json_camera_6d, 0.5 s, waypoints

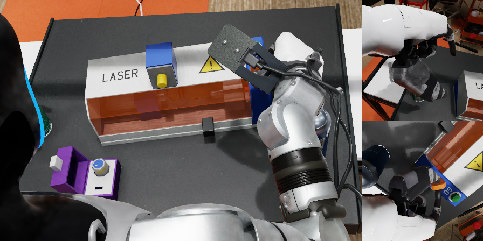R 126 -84 789, -37 16 92, 51 -79 34, 9, tips 10 91 180, 0 116 179, -11 83 117, -28 85 117, -46 87 119. L -268 -84 739, 72 31 62, -9 93 -36, 69, tips 6 -59 187, -3 -146 182, -16 -83 118, -33 -83 117, -51 -87 118. Camera 740, -16 -56 -81
{"right": {"position": [0.126, -0.084, 0.789], "rotation": [-0.773, -0.598, -0.212, 0.514, -0.786, 0.342], "gripper": 0.009, "thumb": [0.010, 0.091, 0.180], "index": [0.000, 0.116, 0.179], "middle": [-0.011, 0.083, 0.117], "ring": [-0.028, 0.085, 0.117], "little": [-0.046, 0.087, 0.119]}, "left": {"position": [-0.268, -0.084, 0.739], "rotation": [0.685, -0.205, -0.699, -0.090, 0.928, -0.361], "gripper": 0.069, "thumb": [0.006, -0.059, 0.187], "index": [-0.003, -0.146, 0.182], "middle": [-0.016, -0.083, 0.118], "ring": [-0.033, -0.083, 0.117], "little": [-0.051, -0.087, 0.118]}}

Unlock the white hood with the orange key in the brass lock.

{"right": {"position": [0.125, -0.085, 0.789], "rotation": [-0.926, -0.375, -0.037, 0.324, -0.842, 0.430], "gripper": 0.000, "thumb": [0.010, 0.091, 0.180], "index": [0.000, 0.116, 0.179], "middle": [-0.011, 0.083, 0.117], "ring": [-0.028, 0.085, 0.117], "little": [-0.046, 0.087, 0.119]}, "left": {"position": [-0.268, -0.084, 0.739], "rotation": [0.684, -0.205, -0.700, -0.091, 0.928, -0.360], "gripper": 0.075, "thumb": [0.006, -0.059, 0.187], "index": [-0.003, -0.146, 0.182], "middle": [-0.016, -0.083, 0.118], "ring": [-0.033, -0.083, 0.117], "little": [-0.051, -0.087, 0.118]}}
